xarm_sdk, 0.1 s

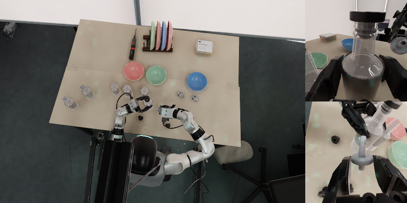R 289 -44 161, 23 77 -60, 95 -4 32, 32. L 333 31 146, 49 -87 4, -87 -49 2, 53. Camera -32 -43 1367, 29 4 -96, 15 -99 0
right.set_servo_cartesian([289.0, -43.9, 160.8, 152.1, -47.3, 108.8])
right.set_gripper_position(331)
left.set_servo_cartesian([333.3, 31.0, 146.1, 30.1, -87.2, 89.5])
left.set_gripper_position(553)

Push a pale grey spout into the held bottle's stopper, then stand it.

right.set_servo_cartesian([286.1, -32.7, 193.4, 144.9, -57.6, 109.0])
right.set_gripper_position(213)
left.set_servo_cartesian([333.7, 29.3, 144.9, 38.2, -87.1, 81.2])
left.set_gripper_position(442)
